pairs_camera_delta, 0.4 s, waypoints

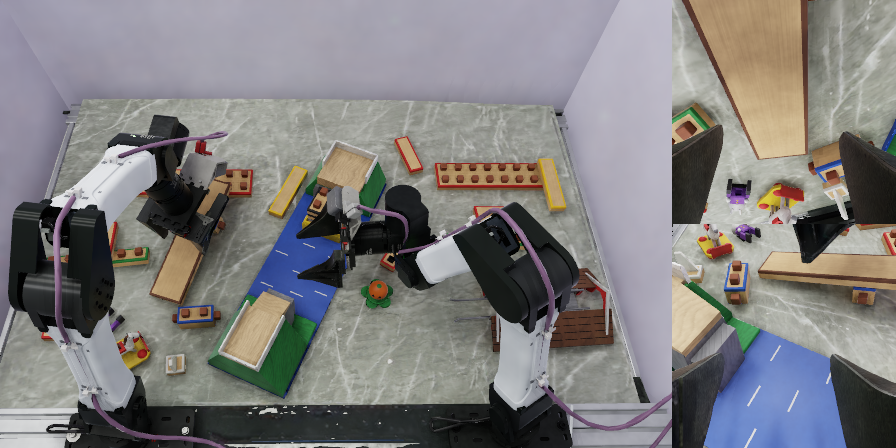R -58 52 976, -100 8 2, -5 -85 52, 78. L -278 26 1029, 11 40 91, 91 33 -26, 86. Camera 974, 3 -52 -85

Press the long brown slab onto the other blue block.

R: position x=+0 y=+0 z=+0 rotation rx=+0.1 ry=-0.1 rz=+0.0 | L: position x=+0 y=-18 z=+13 rotation rx=+2.9 ry=-4.7 rz=-4.0 grip=+1
